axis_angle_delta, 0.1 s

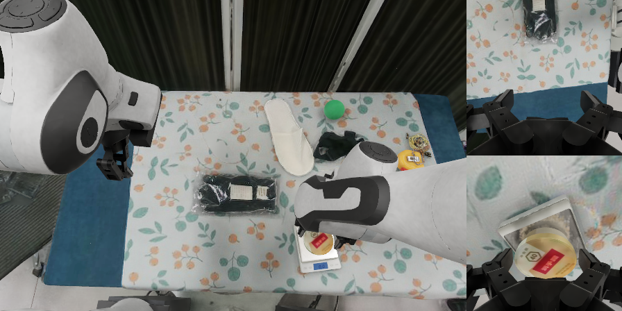R 242 -197 42, -34 9 -94, -26 -97 -1, 85. L 332 225 314, 1 -2 -100, -100 4 -1, 85. Camera 96 25 864, 40 2 -92, 7 -100 2

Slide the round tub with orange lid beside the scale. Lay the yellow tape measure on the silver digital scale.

right position: 0.8 -0.5 3.6; rotation: -0.60 -0.79 -0.09 0.3; gripper: 8.5
left position: 0.3 -6.1 -4.0; rotation: -0.99 0.04 0.10 5.8
